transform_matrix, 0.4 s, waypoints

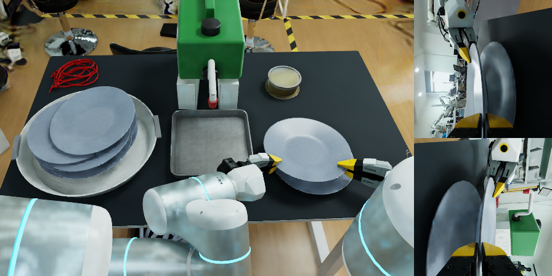R 589 -350 63, 48 83 -29, 23 20 95, 4. L 602 -176 65, 45 -84 -31, -22 23 -95, 3. Camera 57 38 845, 63 -2 -78, -2 -100 1
right matrix: -0.845 0.229 0.483 0.589 0.526 0.199 0.827 -0.350 0.094 0.953 -0.289 0.063; gripper: 0.004
left matrix: -0.865 -0.217 0.452 0.602 -0.495 0.231 -0.837 -0.176 0.077 -0.949 -0.307 0.065; gripper: 0.003

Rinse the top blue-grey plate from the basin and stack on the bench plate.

right matrix: -0.847 0.230 0.479 0.585 0.523 0.198 0.829 -0.355 0.095 0.953 -0.288 0.060; gripper: 0.000
left matrix: -0.863 -0.216 0.456 0.603 -0.500 0.236 -0.833 -0.182 0.073 -0.947 -0.312 0.061; gripper: 0.000
